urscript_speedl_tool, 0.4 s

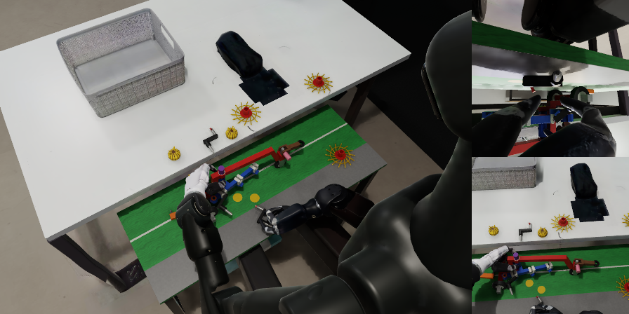R 80 982 428, -75 50 43, -50 -1 -86, 23, tips 1 89 167, -1 132 183, -14 93 121, -32 100 124, -51 106 119. L -41 912 519, 64 70 32, -45 0 90, 20, tips -3 102 162, -4 146 168, 12 111 112, 28 109 113, 48 110 110. Camera 882, 0 84 55, 100 0 0

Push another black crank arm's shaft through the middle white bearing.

speedl(in_tool([0.005, -0.001, -0.004, 0.00, 0.01, 0.00]), a=5) # right
rq_move(176) # right
set_thumb([0.000, -0.002, 0.001]) # right
set_index([0.000, 0.000, 0.000]) # right
set_middle([0.000, 0.000, 0.000]) # right
set_ring([0.000, 0.000, 0.000]) # right
set_little([0.000, 0.000, 0.000]) # right
speedl(in_tool([0.000, 0.000, 0.000, 0.00, 0.00, 0.00]), a=5) # left
rq_move(255) # left
set_thumb([0.000, 0.000, 0.000]) # left
set_index([0.000, 0.000, 0.000]) # left
set_middle([0.000, 0.000, 0.000]) # left
set_ring([0.000, 0.000, 0.000]) # left
set_little([0.000, 0.000, 0.000]) # left
